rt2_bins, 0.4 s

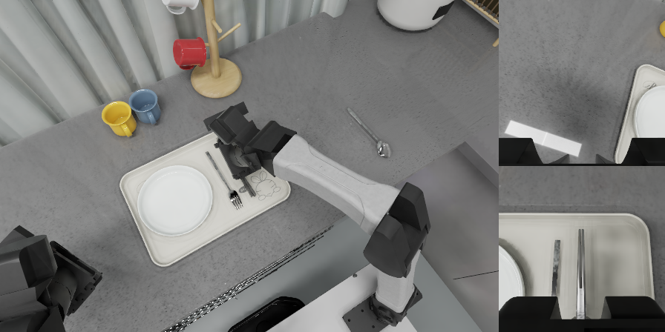R 439 -159 44, 49 3 -87, 0 -100 -3, 9. L 358 209 136, 56 5 -83, 33 -93 16, 30. Camera 153 -3 758, 36 -23 -90, -52 -86 1

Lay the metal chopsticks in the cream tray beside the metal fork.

0 128 127 123 126 131 128 255 128 128 128 128 128 128 151
